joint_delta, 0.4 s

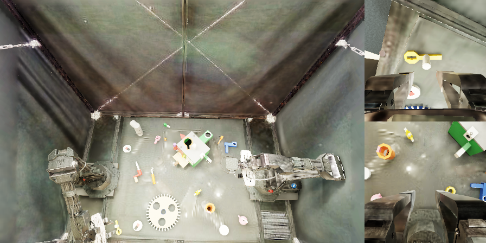R joints -1 -39 28 1 84 -1, -1 -257 276, 0 29 -96, 100 1 0, 27. L joints -78 -4 41 18 57 68, -247 348 70, 10 -24 -96, 91 40 -1, 32. Camera -223 0 1250, 44 0 -90, 2 -100 1

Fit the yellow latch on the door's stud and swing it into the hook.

R500500500500500500501 L510537523514452484499
